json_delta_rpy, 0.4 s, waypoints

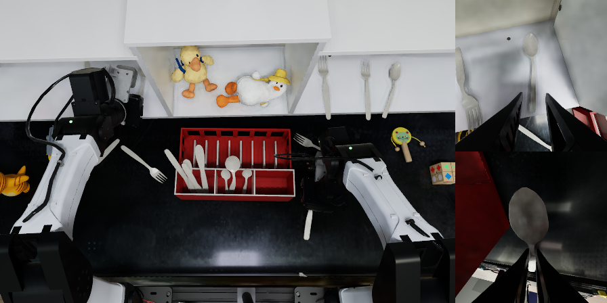R 226 -196 47, -25 18 -95, -13 -98 -15, 9. L 480 242 131, 62 -14 -77, -22 -98 0, 33. Camera 147 -3 848, 27 2 -96, 0 -100 -2

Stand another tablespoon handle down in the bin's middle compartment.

{"right": {"position": {"x": 6.9, "y": 2.2, "z": 5.2}, "rotation": {"roll": 0.8, "pitch": -0.9, "yaw": 0.5}, "grip": 0.05}}
